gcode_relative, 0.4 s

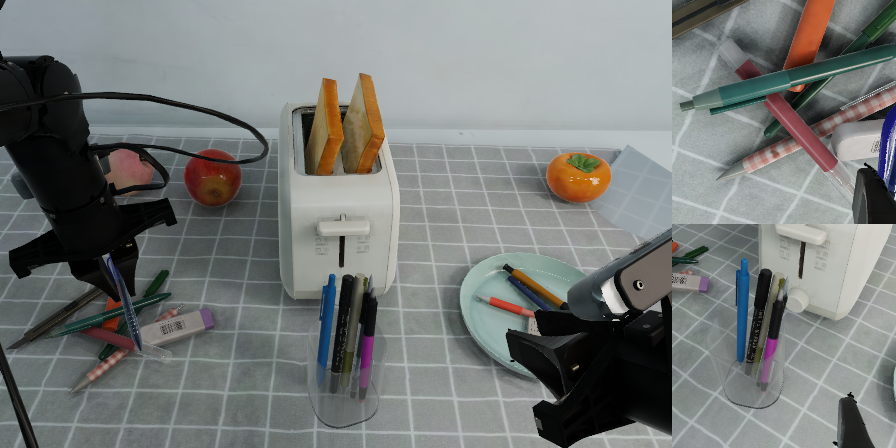R 260 -130 195, 71 44 -55, 53 -85 2, 25. L 400 231 92, 4 -8 -100, 42 -90 9, 8. Camera 16 29 525, 74 -3 -67, -1 -100 3

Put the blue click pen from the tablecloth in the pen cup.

T1 G91 G1 X0.0 Y0.0 Z0.0 A0.0 B0.0 C0.0 S26.2
T2 G91 G1 X-8.9 Y-37.7 Z23.0 A-0.2 B-11.5 C-10.7 S3.5
